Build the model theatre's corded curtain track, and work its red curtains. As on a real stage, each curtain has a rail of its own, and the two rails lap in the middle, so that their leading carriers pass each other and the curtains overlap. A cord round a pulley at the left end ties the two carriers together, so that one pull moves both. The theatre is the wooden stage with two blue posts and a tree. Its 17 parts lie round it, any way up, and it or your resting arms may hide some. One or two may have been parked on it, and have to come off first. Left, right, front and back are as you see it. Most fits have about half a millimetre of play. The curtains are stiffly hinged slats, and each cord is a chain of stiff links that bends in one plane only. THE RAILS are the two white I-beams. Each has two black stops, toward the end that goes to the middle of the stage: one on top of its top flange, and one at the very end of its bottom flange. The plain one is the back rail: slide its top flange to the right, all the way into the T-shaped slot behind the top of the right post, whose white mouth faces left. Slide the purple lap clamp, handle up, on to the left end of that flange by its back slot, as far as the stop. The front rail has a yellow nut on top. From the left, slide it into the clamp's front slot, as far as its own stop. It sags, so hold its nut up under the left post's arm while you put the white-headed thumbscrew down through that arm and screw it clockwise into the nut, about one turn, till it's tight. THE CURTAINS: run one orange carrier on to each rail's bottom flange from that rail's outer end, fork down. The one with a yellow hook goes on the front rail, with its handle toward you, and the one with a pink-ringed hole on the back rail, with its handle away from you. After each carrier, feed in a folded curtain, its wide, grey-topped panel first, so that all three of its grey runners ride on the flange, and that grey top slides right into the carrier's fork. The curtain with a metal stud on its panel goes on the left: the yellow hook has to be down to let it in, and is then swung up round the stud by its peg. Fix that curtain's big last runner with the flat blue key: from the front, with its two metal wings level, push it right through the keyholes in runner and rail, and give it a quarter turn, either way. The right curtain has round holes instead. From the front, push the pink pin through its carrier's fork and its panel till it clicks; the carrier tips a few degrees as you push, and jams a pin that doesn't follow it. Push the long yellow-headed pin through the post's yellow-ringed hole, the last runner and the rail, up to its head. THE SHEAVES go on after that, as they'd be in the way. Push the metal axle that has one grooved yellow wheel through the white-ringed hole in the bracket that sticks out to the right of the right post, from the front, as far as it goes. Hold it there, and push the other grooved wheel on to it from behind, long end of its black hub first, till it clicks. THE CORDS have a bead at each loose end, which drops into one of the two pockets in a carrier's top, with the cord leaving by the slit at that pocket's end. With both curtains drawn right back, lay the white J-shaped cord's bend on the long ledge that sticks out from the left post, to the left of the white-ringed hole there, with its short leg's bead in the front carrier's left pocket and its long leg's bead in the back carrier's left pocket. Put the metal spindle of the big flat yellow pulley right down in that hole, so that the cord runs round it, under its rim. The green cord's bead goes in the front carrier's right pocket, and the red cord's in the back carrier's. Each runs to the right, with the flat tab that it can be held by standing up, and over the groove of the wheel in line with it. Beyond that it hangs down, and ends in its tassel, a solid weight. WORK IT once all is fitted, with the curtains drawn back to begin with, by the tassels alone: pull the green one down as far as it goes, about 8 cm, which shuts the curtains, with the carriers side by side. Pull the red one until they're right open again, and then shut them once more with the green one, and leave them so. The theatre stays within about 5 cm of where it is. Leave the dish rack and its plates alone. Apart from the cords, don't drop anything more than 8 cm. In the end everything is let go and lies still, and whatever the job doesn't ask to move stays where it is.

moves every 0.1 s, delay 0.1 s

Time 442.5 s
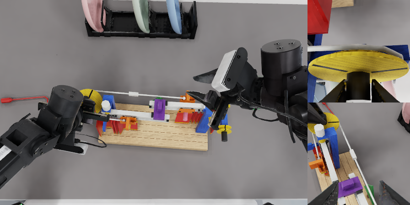C565 R526629322428558537543496590036 L461668327513571569402499519020

L500503500
L500503500
L501503500
L501503500
L500502500
L500502500
L500503500
L500503500
L500502500
L501499499501501501490
L501497499502501500490
L500494500503500500490
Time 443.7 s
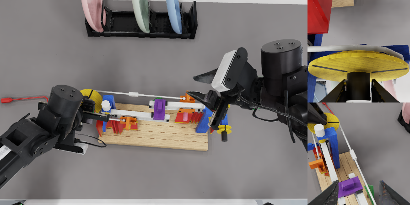C565 R526629322428558537543496590036 L461668327514571569402500520020

L500490500503500500490
L500486499
L500482499
L500486495
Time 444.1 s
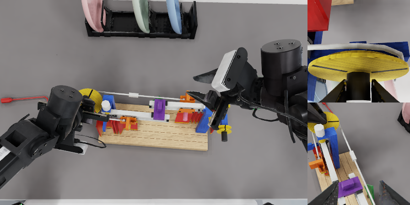C565 R526629322428558537543496590036 L461666327514570570402499520020

L499492490
L499497488
L498502488
L498502492
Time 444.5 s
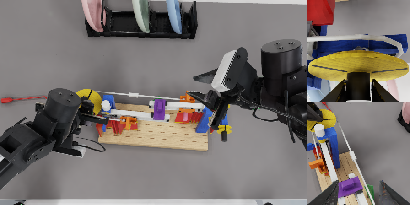C565 R526629322428558537543496590036 L461664324514569571402499521020

L498499494
L499497494
L499498495
L499497495
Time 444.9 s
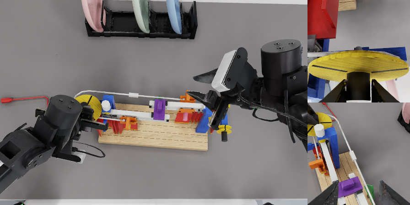C565 R526629322428558537543496590036 L461666322514570570402498521020

L498496495
L498496495
L498496495
L499495496
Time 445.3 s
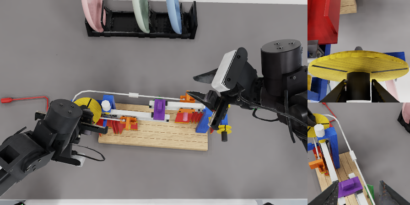C565 R526629322428558537543496590036 L461667320514570570402498521020

L499495498
L499495499
L499496500
L499495500
L499495500
L499496500
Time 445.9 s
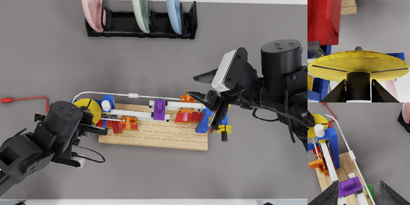C565 R526629322428558537543496590036 L461666319514570570402498521020

L499496500
L500497500
hold
hold
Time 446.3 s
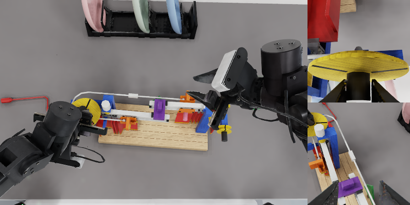C565 R526629322428558537543496590036 L460666319514569571402498520020

hold
L500498503
L500497506
L501496507
L502496506501500499490
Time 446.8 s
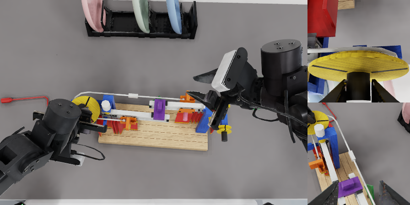C565 R526629322428558537543496590036 L460664320513569571402498519020

L502495506
L502495506
L502494507
L502495506
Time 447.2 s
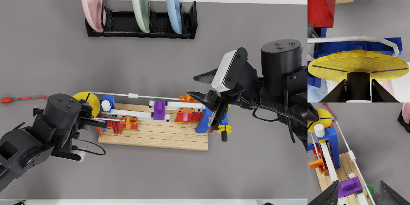C565 R526629322428558537543496590036 L460663323512568572402499518020

L502497507
L502499507
L502500508
L503499508
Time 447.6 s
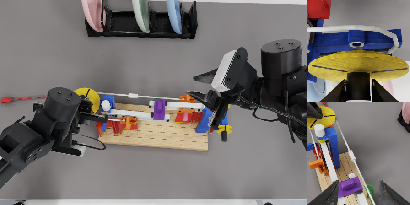C565 R526629322428558537543496590036 L460662325512568572402499518020

L503499505
L502499502
L502500501
L502500501
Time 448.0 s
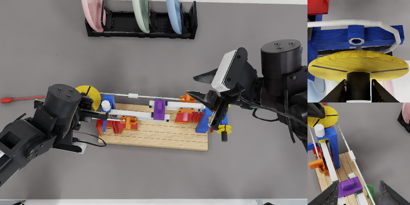C565 R526629322428558537543496590036 L460662327512568572402499518020

hold
hold
hold
hold
hold
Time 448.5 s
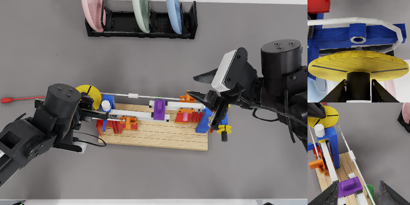C565 R526629322428558537543496590036 L461662327513568572402499519020

hold
L501503500
L501505500501499501490
L501506500
L500505501
L500505501
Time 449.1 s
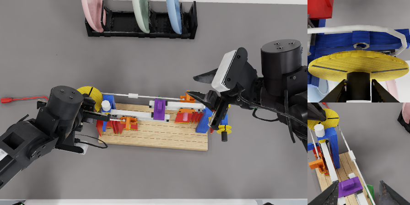C565 R526629322428558537543496590036 L462664327513568572402498519020

L500506500
L500507500
L500508500
L500510500
